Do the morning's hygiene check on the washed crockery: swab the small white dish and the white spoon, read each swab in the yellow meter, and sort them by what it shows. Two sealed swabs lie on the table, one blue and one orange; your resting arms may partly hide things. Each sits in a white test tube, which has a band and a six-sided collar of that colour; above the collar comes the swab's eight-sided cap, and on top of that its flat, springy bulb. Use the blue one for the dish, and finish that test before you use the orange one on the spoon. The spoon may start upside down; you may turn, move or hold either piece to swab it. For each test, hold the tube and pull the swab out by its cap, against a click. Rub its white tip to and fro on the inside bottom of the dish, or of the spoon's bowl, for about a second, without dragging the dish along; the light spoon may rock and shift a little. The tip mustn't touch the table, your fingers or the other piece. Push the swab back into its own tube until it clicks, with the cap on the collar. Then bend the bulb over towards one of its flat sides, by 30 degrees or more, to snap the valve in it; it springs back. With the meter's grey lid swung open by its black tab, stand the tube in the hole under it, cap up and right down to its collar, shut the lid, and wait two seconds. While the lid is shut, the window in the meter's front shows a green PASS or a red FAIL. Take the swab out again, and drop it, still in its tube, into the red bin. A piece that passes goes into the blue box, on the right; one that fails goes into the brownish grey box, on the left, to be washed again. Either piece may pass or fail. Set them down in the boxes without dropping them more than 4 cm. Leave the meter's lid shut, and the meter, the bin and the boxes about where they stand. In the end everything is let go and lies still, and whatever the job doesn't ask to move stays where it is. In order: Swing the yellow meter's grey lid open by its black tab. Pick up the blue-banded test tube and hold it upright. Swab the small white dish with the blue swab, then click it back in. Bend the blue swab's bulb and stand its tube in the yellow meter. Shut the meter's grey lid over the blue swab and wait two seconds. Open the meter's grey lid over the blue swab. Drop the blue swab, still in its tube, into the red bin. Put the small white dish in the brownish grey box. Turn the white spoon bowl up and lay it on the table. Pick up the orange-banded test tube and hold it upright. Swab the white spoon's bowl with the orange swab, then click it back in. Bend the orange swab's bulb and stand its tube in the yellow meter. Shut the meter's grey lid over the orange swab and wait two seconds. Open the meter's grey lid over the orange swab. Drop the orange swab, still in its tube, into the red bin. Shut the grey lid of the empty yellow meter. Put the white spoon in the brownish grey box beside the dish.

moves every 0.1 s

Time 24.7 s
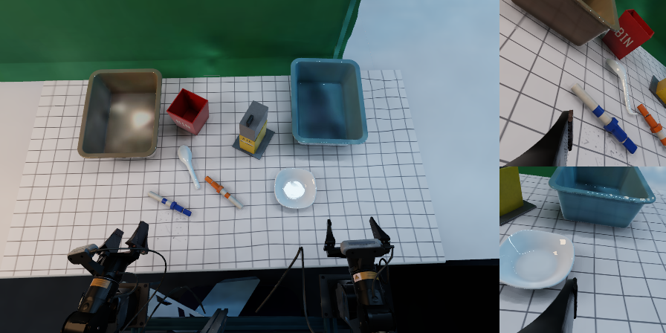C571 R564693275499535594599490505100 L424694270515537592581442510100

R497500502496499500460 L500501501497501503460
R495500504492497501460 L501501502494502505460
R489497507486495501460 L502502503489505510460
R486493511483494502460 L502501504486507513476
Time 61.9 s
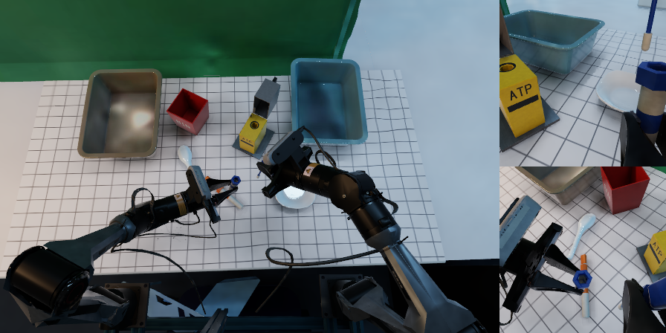C571 R504659303435564541564516575015 L490690296588526540542501409016

R464461492501482508490
R479482493501490505490
R489495494501495503490
R492498496501497503490
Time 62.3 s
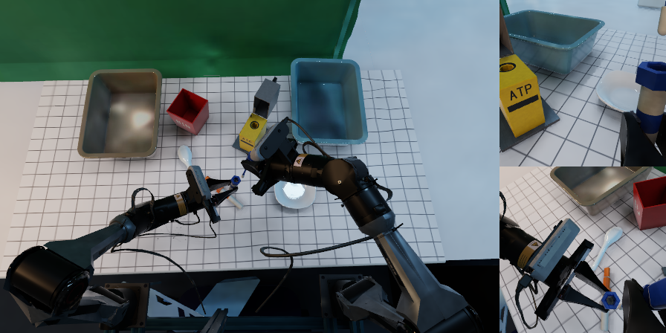C571 R497655301428561533554520582015 L490690296588526540542501409016

R493499497502497503490
R493500498502498503490
R495498499502499502490
R497495500
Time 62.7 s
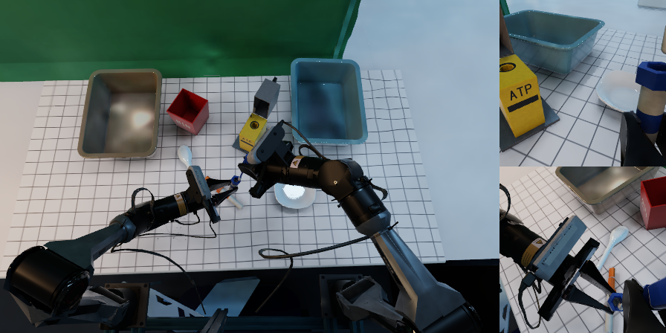C571 R495656300427561531552520583015 L490690296588526540542501409016

R498494500
R499493500
R499493500
R500493500
R500493500
R500493500
R500493500
R500493500
R500493501
R500494500
R500495500
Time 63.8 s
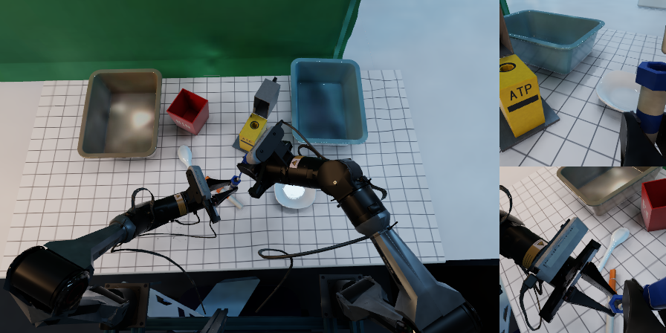C571 R495656300427560531552520583015 L490690296588526540542501409016

R500496500
R500496500
R500496499
R500496499
R500496499
R501496499
R501496500
R501496500
R500496499
R500496499
R500496499
R500496499
R498495500501500499490
R495495501501499498490
R496495501
R498497501
R499500500
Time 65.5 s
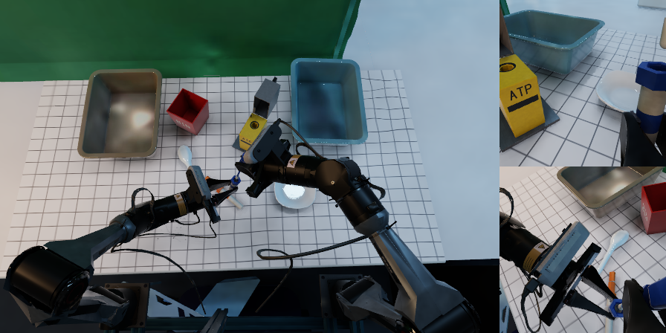C571 R494655300427561532552519583015 L490690296588526540542501409016

R499502500
R498505500
R498508500
R498512500
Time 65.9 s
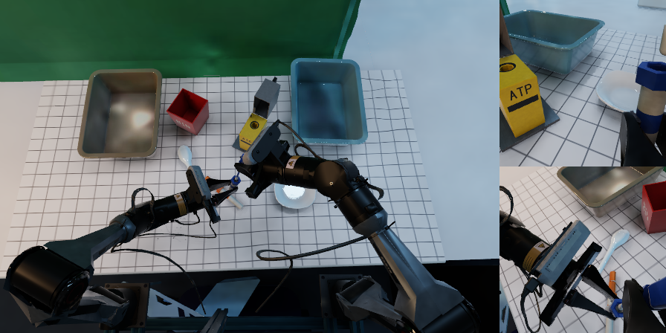C571 R493656300427561532552519583015 L490690296588526540542501409016

R497513500
R497512500
R497510500
R497509500
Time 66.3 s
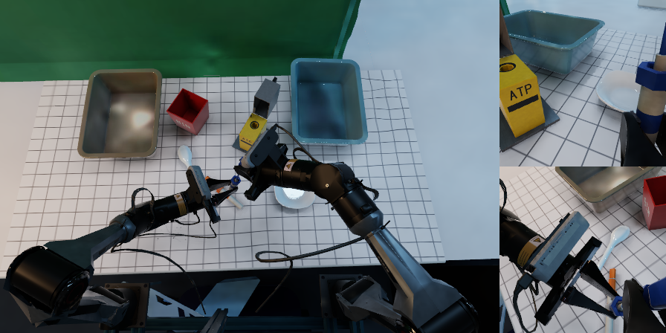C571 R493660300428561532552518583015 L490690296588526540542501409016

R497509500
R497509499
R497506499
R498503500
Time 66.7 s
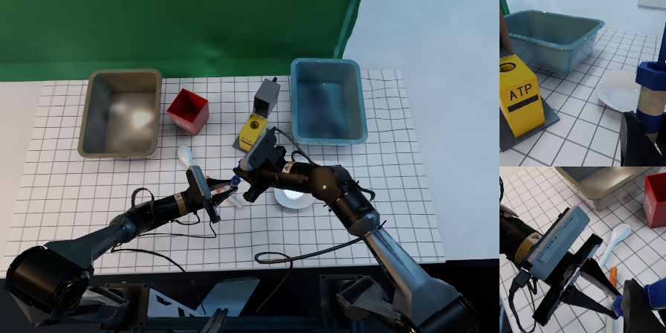C571 R492662300428561532552518583015 L490690296588526540542501409016

R498501500
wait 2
R498506500
R497512499
R495520499
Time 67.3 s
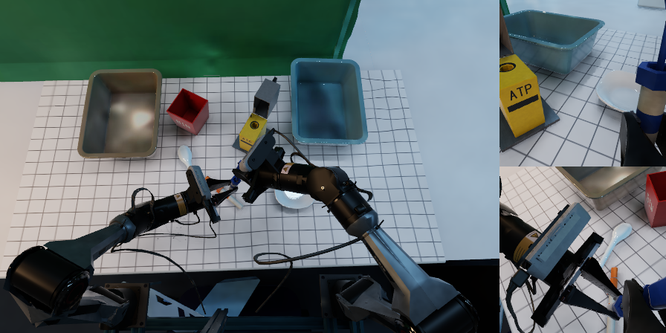C571 R492665299427561532552519583015 L490690296588526540542501409016

R493526498
R492527499
R493526499
R494522499
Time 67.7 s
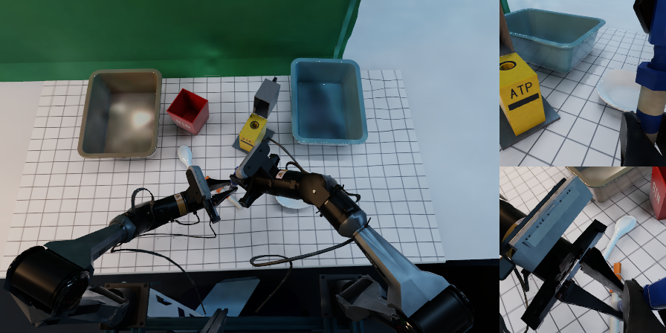C571 R490673299427561532552518583015 L490690296587527541542500409016

R494520499
R494518498 L502496500
R494516497 L503495499
R495511498 L503495499
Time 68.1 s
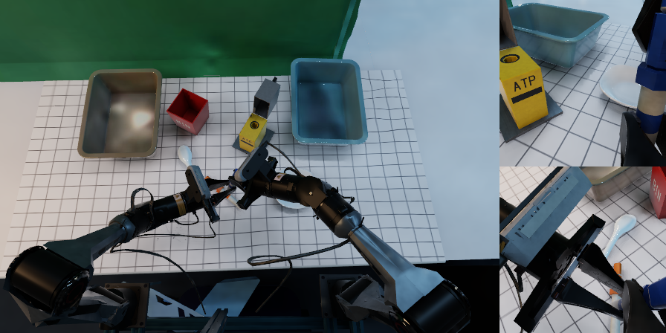C571 R489677299427560533553518583015 L489691297586529541543500410016

R496509497 L504494498501502498490
R497508496 L505494498501502498490
R497508496499498498490 L505493498502502497490
R498504496499498498490 L505493497502502497490
R499500496498498498490 L505493497502503498490
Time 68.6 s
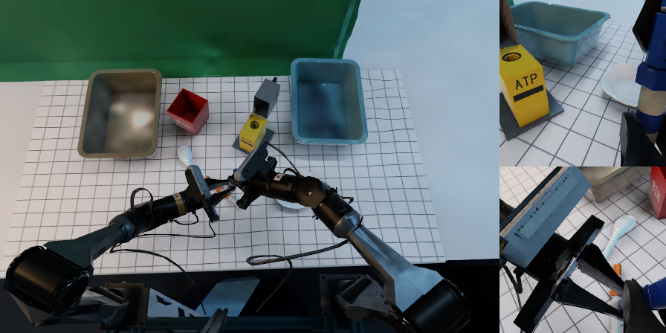C571 R489677299427560534553518583015 L488692297586529542544500410016

R500496497498498498490 L505493497502503497490
R501492497 L505493497501502497490
R501492498 L505493498502502498490
R500494498 L505494498502502498490
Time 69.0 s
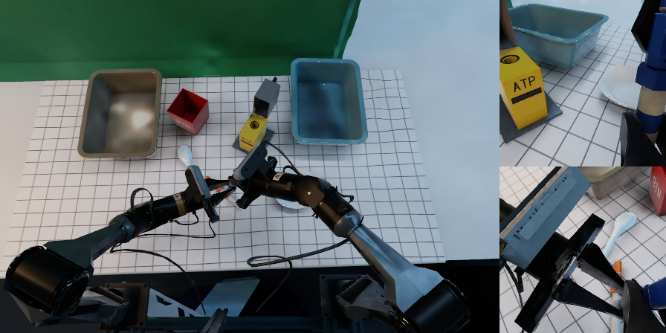C571 R489676299428561533554519582015 L489691297587528541543500410016

R500495498 L504495498
R500495498 L504495499
R499495498 L504495499
R499495498 L504495499
R499495498 L504495499
R500495498 L504495499
R500495498 L504495499
